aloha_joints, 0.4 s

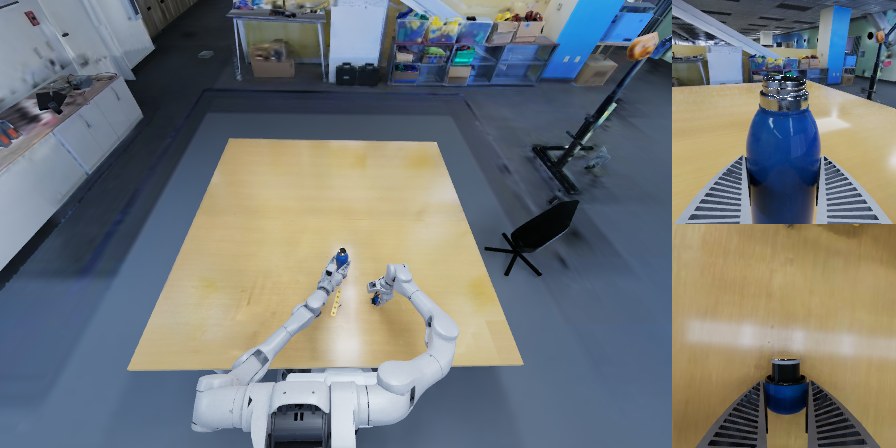R joints -32 -57 -73 -81 -6 -15 66, 528 -320 32, 5 11 -99, 99 10 6, 43. L joints 66 7 45 -81 -23 15 19, 690 -133 172, 88 -40 -27, -41 -91 1, 74. Camera -91 -61 1401, 64 -3 -77, -1 -100 2
[1.146, 0.114, 0.789, -1.415, -0.408, 0.259, 0.336, 0.61, -0.551, -1.000, -1.272, -1.416, -0.103, -0.254, 1.160, 0.36]

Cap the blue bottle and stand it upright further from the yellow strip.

[1.240, 0.388, 0.637, -1.641, -0.506, 0.301, 0.201, 0.46, -0.509, -1.111, -1.331, -1.790, -0.263, -0.227, 0.991, 0.25]
